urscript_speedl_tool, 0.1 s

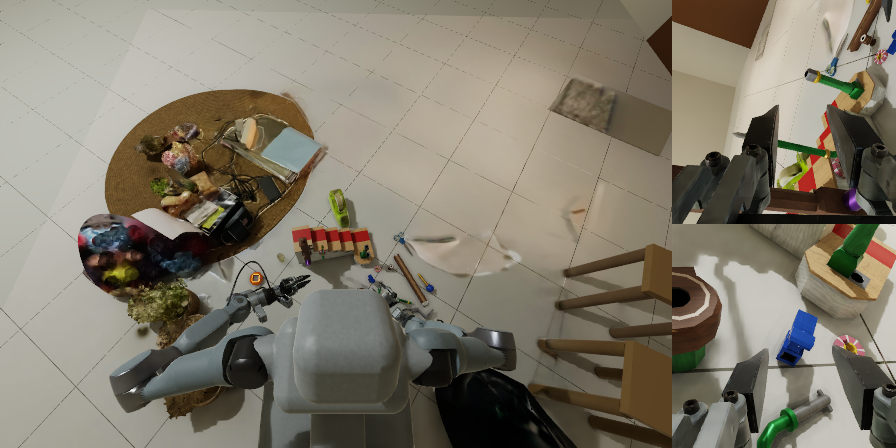R 232 1386 272, -45 51 74, 66 -37 66, 44. L -98 1137 252, 87 22 45, 0 90 -43, 32. Camera 1453, 2 91 41, 100 -2 0

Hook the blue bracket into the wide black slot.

speedl(in_tool([-0.056, -0.005, 0.024, -0.24, 0.00, 1.29]), a=5) # right
rq_move(143) # right
speedl(in_tool([0.000, 0.000, 0.000, 0.00, 0.00, 0.00]), a=5) # left
rq_move(174) # left
